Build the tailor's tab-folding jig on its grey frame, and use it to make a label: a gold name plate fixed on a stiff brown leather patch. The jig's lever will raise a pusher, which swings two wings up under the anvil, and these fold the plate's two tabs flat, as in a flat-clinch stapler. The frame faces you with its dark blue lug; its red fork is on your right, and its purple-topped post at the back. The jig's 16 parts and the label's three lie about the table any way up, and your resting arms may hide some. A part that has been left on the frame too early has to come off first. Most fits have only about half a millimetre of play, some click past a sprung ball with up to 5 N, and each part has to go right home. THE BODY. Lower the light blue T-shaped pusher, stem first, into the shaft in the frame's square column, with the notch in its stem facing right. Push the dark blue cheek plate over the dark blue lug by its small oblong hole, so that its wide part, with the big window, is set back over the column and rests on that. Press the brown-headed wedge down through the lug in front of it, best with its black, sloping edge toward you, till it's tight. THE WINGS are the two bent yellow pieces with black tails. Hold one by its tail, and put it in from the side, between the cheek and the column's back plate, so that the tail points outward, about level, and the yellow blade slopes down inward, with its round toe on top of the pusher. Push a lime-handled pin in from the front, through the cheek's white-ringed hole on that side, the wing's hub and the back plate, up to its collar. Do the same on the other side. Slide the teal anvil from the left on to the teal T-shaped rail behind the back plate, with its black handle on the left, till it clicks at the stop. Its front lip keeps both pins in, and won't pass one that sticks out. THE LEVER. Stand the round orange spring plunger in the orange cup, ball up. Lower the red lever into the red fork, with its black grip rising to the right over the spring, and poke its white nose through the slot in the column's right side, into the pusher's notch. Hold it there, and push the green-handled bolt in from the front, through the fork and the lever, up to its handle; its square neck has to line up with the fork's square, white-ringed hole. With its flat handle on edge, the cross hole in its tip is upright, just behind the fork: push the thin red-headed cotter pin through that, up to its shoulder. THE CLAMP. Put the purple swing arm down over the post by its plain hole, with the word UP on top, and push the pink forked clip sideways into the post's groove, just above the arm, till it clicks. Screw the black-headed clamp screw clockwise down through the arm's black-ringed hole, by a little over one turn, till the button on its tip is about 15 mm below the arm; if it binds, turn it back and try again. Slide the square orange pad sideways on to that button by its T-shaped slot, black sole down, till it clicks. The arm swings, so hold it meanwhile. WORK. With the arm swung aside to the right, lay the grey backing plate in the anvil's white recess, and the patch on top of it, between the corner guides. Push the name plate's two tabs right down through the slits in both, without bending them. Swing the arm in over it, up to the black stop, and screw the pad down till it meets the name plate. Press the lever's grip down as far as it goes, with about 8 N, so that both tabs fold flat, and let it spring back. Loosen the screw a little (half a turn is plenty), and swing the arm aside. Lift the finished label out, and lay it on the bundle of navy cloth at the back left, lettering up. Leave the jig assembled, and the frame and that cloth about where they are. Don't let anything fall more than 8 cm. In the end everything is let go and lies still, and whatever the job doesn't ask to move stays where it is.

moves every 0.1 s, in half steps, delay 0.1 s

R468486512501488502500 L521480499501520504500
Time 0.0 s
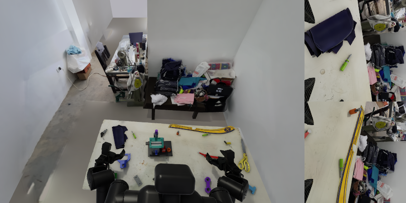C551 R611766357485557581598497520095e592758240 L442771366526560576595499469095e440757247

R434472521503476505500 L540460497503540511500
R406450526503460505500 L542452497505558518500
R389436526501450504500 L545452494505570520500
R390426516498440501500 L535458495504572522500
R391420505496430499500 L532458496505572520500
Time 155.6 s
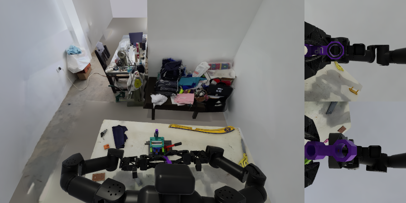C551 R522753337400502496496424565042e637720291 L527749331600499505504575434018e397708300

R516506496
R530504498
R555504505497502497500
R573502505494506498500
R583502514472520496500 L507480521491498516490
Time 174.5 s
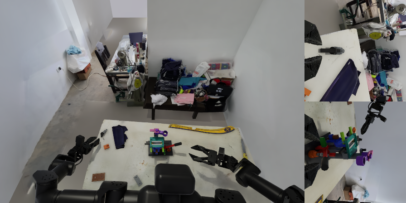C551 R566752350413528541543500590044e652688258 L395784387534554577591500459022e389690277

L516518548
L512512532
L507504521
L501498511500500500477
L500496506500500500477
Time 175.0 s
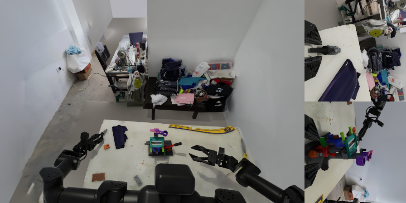C551 R566752350413528541543500590044e652688258 L398789395535554576591500458019e390697282

L498492506502500501485
L499494504502500501491
L499494504502500501491
L499496502500500500491
L499496502
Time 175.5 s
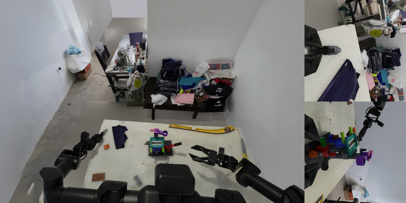C551 R566752350413528541543500590044e652688258 L398789395535554576591500458010e390698282

L499496502
hold
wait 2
L504470499504506499491
L507440498509512498491
L529422491524534496491
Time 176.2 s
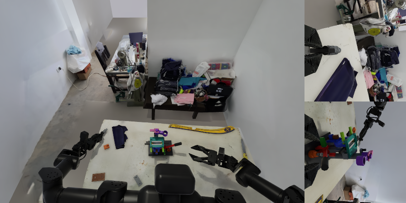C551 R566752350413528541543500590044e652688258 L399785395538552576590500455010e390697282

L555422482535554493491
L569436469536560497491
L584440467539562500491
L595436470541562503491
L600434476542560505491
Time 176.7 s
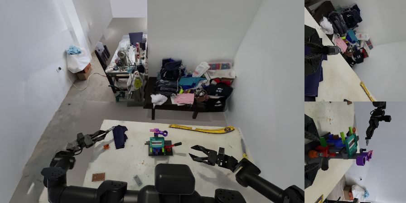C551 R566752350413528541543500590044e652688258 L418764389576528558555519419010e391703286

L605428481543558508491
L611430483545558510491
L612430483546558513491
L614432484546556515491
L618432487547554517491e533518553
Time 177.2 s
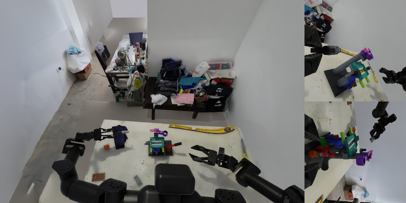C551 R566752350413528541543500590044e652688258 L446748381596522517502555417010e398712298

L622432486549554519491e536514558
L624430486548554521491
L623436484549554526491
L626436487553552527491
L625440489554550529491
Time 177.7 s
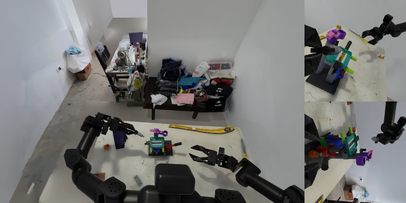C551 R566752350413528541543500590044e652688258 L477735376588545484452577457010e408712314

L623444490554548531491
L621446491553546533491
L616452492555542536491
L613456496556540536491
L601464501556538538491e587420559
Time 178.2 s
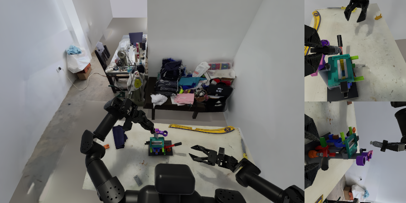C551 R566752350413528541543500590044e652688258 L507724375559579484423561518010e426702332

L594470505557536541491e593412548
L573478514557532541491
L560486516553530539491
L533500515543522532491
L518506509533516524491e522456502
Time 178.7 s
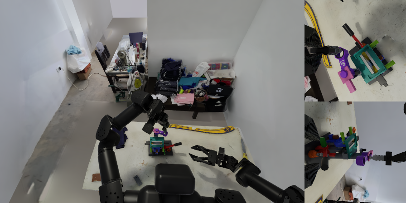C551 R566752350413528541543500590044e652688258 L526718379526595516421512560010e446687342

L505518505518508511491e499468498
L498522501505504505491
L496520501
L501512498
L502506499
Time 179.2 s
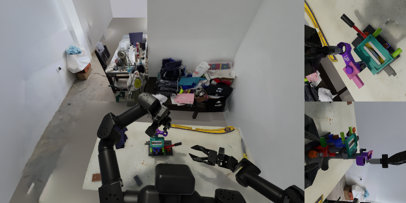C551 R566752350413528541543500590044e652688258 L527721380520595526424499565010e448682342

L502506499
L501506498
L501506496
L501504498
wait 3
L504502499499504504491
L509506498495506509491
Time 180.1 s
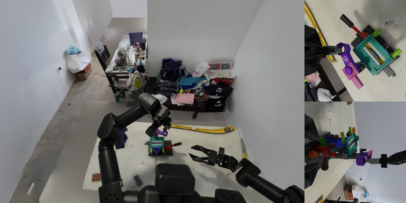C551 R566752350413528541543500590044e652688258 L527722379520595525425499566010e448682342

L506502500496504507491
L501496502e503468497
L499494504e495472495
L494492507
L497498503
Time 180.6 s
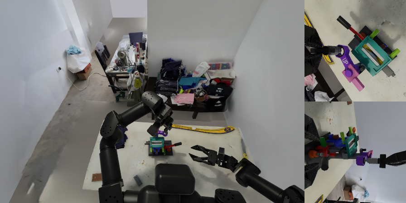C551 R566752350413528541543500590044e652688258 L529723379517596522427498568010e452678343

hold
hold
hold
L500504500
L500510500
L500512500
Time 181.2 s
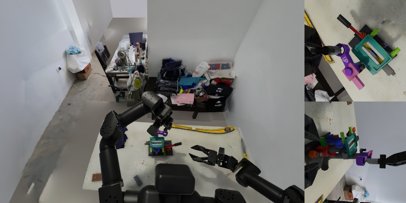C551 R566752350413528541543500590044e652688258 L528723380517596522426497567010e451678342

L501514498e493480496
L501514498e491474494
L495508505
L498510501
L500512500
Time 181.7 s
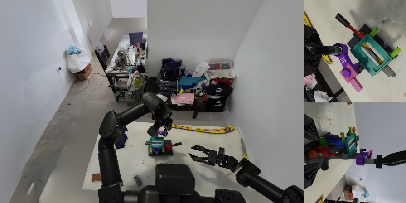C551 R566752350413528541543500590044e652688258 L528726380517596522426497567010e450676342

L501516498
L501514498
L500500500
hold
hold
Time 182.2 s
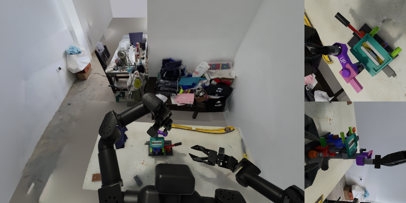C551 R566752350413528541543500590044e652688258 L528728380517596523426497567010e450677342

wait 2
L501500498
L501496496
L501498496
L501502498
L502502499
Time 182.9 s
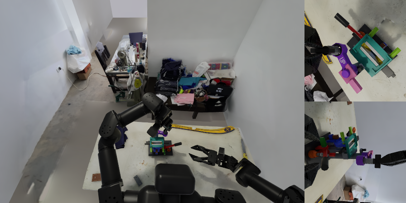C551 R566752350413528541543500590044e652688258 L528727379517596522426498568010e450676342

L502502501e499490498
L502502499e497490497
L499500498
L496502499
L496502501
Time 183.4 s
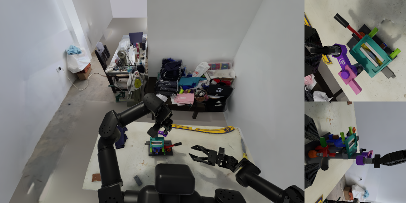C551 R566752350413528541543500590044e652688258 L529728379517596522426497568010e450675342

L498502501
L499504504
L501504502
L503502503
L504504501
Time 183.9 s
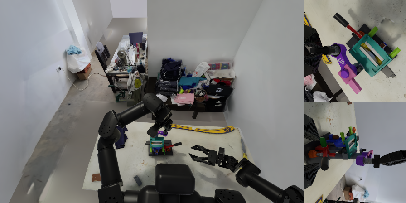C551 R566752350413528541543500590044e652688258 L528728379517596522426497568010e450675342

L502504499
hold
L499502498
L498506499
L500510500
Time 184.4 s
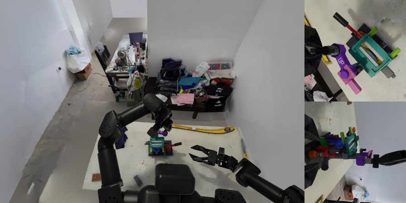C551 R566752350413528541543500590044e652688258 L528729379517596522426497568010e450676342

L500510500
L500510500
L500512500
L500510500
L500504500
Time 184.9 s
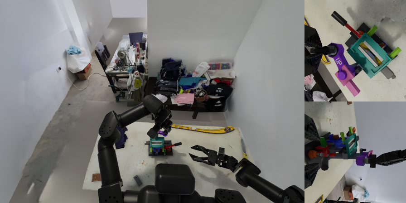C551 R566752350413528541543500590044e652688258 L528732380517596522426497568010e449677342

L501504498
L501504498
L501504498
L500504500
L500504500
L501504498
L501504498
L500502500502500501517
L500502500502500501517
L501500498500500500514
L500496500500500500506
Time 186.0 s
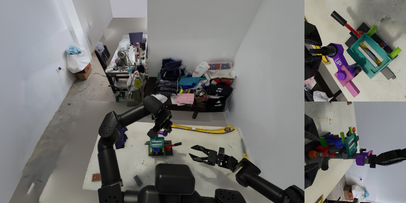C551 R566752350413528541543500590044e652688258 L528732379517596523426497568021e449678342

L497482497
L493468494
L495450495502514494507
L498440493501528490507
L497448497498528493505
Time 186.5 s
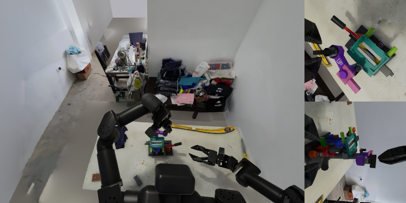C551 R566752350413528541543500590044e652688258 L527726377520596520432499573028e449675342

L496462499498526501500
L498478499497516503500
L499488504499506502500
L495494505499506504500
L493494504496510505500e511392461
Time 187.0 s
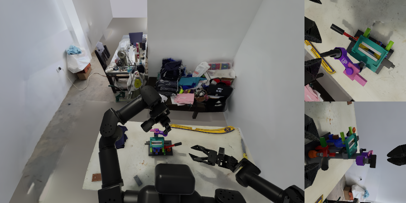C551 R566752350413528541543500590044e652688258 L527721376524596513444502583031e453668341

L486490506498512508500e517398461
L483494508496514507500e520418466
L484508512496518505500e514454479
L486522513496522505500e505488495
L500528506506522502500
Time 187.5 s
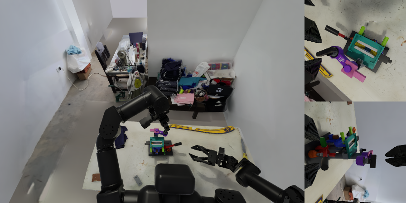C551 R566752350413528541543500590044e652688258 L525723377522597506453505588031e455655336

L517526498515518498500
L511514499511510497500
L504504495e493488494
L502498499e500486492
L498496501
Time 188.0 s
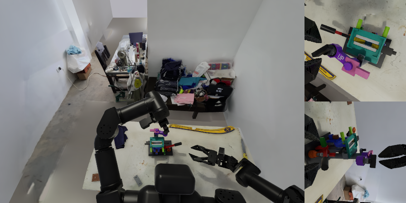C551 R566752350413528541543500590044e652688258 L526728378523597510462500593031e452656336

L502496501
L502496501
L502496501
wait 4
L506516502498504501500
L510530503496506501500
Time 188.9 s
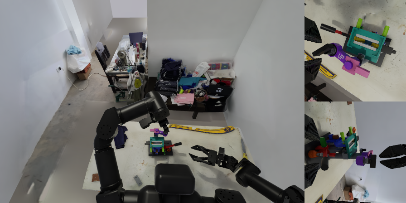C551 R566752350413528541543500590044e652688258 L526728378523597510463499593031e452655335

L509530498
L504520499e506482491
L502512501499502502468e505476489
L491504504503500505468
L497500503502500501478
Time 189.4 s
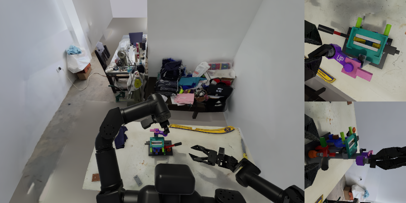C551 R566752350413528541543500590044e652688258 L528732378523597508465500594016e454654335

L498502499500500500491
L498502501500500500491
L498502499500500500491
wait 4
L498500499501516496491
L498500499503532490491
L499502496500548492491
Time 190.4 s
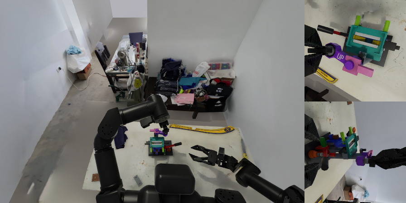C551 R566752350413528541543500590044e652688258 L528732378526596507473500596010e452654335

L500504494499558498491
L500506492500560500491
L500502494500560500491
L499502496499562502491
L501502498499560502491
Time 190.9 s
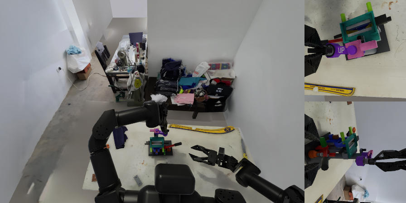C551 R566752350413528541543500590044e652688258 L528733378528596493527500596010e445656334

L500504500500558500491
L500504500498560499491
L499504502498560499491
L501504504500558500491
L501504502500554500491e538518514
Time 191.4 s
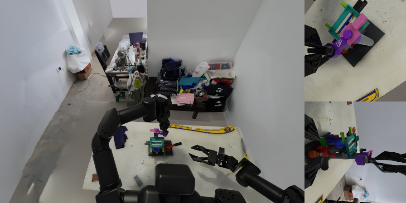C551 R566752350413528541543500590044e652688258 L527733377519596479575500566010e448661337

L501502502500550500491e544514514
L499502504500538500491
L501504504500526500491
L501502502500514500491
Le511494499
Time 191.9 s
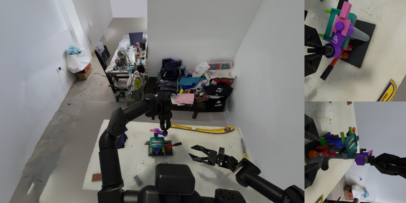C551 R566752350413528541543500590044e652688258 L527733377511596473593500536010e455666340

Le507490498
hold
hold
hold
L500500500500500500540
L500500500500500500540
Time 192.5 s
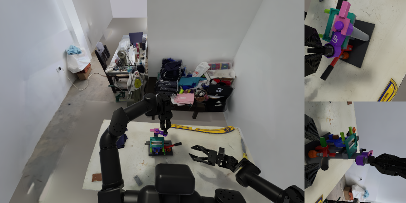C551 R566752350413528541543500590044e652688258 L527733377510596473594500535012e457665340

L500500500500500500540
L500498500500500500526e508482494
L500498500500482500514e495466486
L497498503502464501507
L497498497500458500500
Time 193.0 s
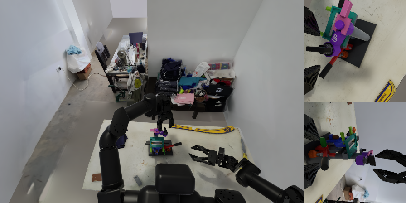C551 R566752350413528541543500590044e652688258 L527734377513596474590500544058e456661339

L497498497500458500500
L499496498500444500500
L497496497500430500500
L495496496499416502500
L495498496499404502500
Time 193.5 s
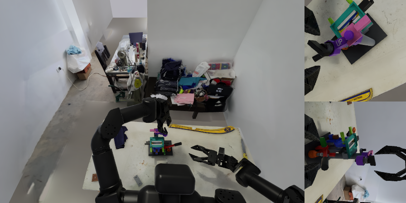C551 R566752350413528541543500590044e652688258 L528734378525596485553499585059e450652333

L495496495499404502500
L500494494500404500500
L501496496500404500500
L501494498498402499500
L498498501498394501500
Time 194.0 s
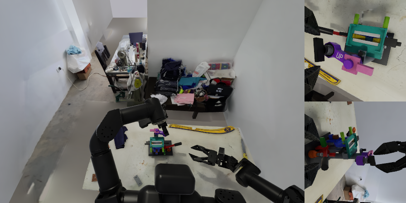C551 R566752350413528541543500590044e652688258 L528733378528595509469500595059e451645329

L490498506499382504500
L485496510498366506500
L472496511498354508500
L461500514497348510500e501478482
L451502512497350512500e497496497
